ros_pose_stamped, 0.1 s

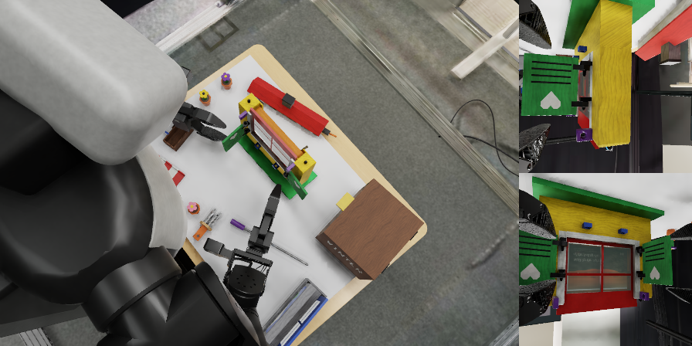R 287 -99 126, 84 54 -8, 7 5 100, 55. L 282 104 123, 48 -87 0, 0 0 100, 92. Camera 117 -236 1142, 15 19 -97, 78 -62 0
right_pose: {position: {x: 0.2869, y: -0.0986, z: 0.1261}, orientation: {x: 0.352, y: 0.647, z: 0.593, w: 0.326}}
right_gripper: {position: 0.0546}
left_pose: {position: {x: 0.2824, y: 0.1044, z: 0.1229}, orientation: {x: 0.686, y: 0.178, z: 0.176, w: 0.683}}
left_gripper: {position: 0.0923}

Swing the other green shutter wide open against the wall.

right_pose: {position: {x: 0.2738, y: -0.0657, z: 0.1327}, orientation: {x: 0.343, y: 0.672, z: 0.583, w: 0.300}}
right_gripper: {position: 0.0128}
left_pose: {position: {x: 0.2702, y: 0.1236, z: 0.1247}, orientation: {x: 0.687, y: 0.179, z: 0.177, w: 0.682}}
left_gripper: {position: 0.0924}
